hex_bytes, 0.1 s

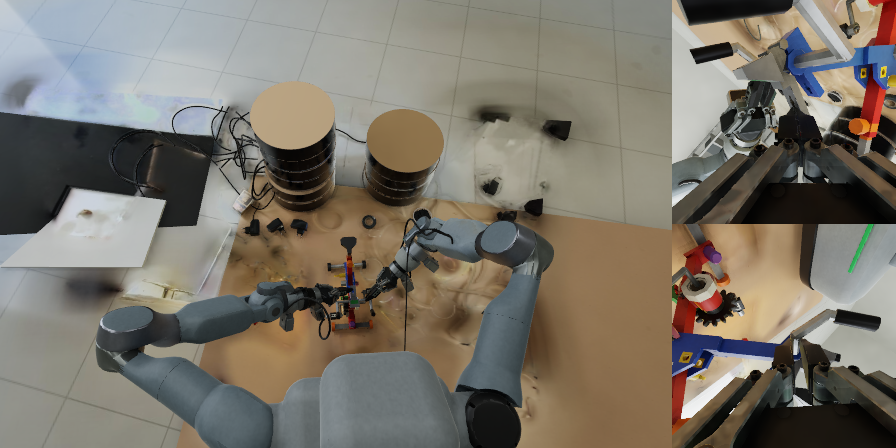R 97 1230 272, -66 52 -54, 5 -69 -72, 9. L 42 1204 294, 82 50 27, -56 61 56, 0. Camera 1517, 0 92 40, 100 0 0

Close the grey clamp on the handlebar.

800800800800800800FFF80681A818800800800FFF
